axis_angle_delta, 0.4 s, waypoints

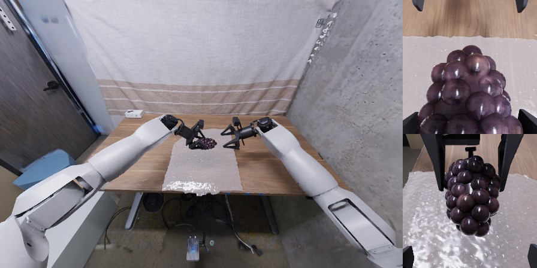R 654 -62 180, -1 91 -42, 100 1 0, 89. L 655 45 157, 0 -79 -61, -100 0 0, 74. Base. Camera 155 61 639, 77 0 -64, 0 -100 0

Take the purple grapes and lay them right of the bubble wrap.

right position: 0.0 5.9 -2.1; rotation: -0.79 0.32 0.52 0.4
left position: 0.0 0.0 0.0; rotation: -0.36 0.19 -0.92 0.1; gripper: 3.4
base: 0.0 0.0 0.0
